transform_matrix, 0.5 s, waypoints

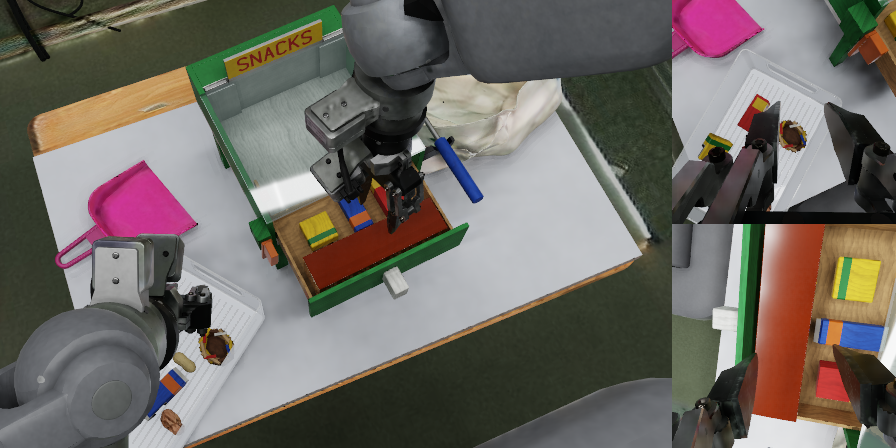R 401 -122 208, -13 6 -99, 94 32 -10, 52. L 389 114 221, 45 -21 -87, -41 -91 0, 30. Camera 107 48 979, 36 -14 -92, -37 -93 0
right matrix: -0.306 0.943 -0.131 0.401 0.947 0.316 0.064 -0.122 0.102 -0.105 -0.989 0.208; gripper: 0.052
left matrix: 0.789 -0.414 0.454 0.389 -0.357 -0.910 -0.210 0.114 0.500 0.004 -0.866 0.221; gripper: 0.030

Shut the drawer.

right matrix: -0.765 0.644 0.011 0.362 0.644 0.765 -0.017 -0.121 -0.020 -0.006 -1.000 0.206; gripper: 0.047
left matrix: 0.789 -0.414 0.453 0.389 -0.357 -0.910 -0.210 0.114 0.500 0.004 -0.866 0.221; gripper: 0.031
